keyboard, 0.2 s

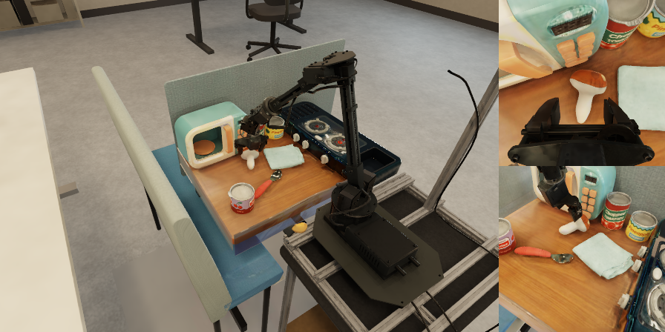R 2 589 757, -10 93 36, 97 1 23, 51. Camera 664, 0 66 75, 100 0 0

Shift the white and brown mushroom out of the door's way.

> a2 r1
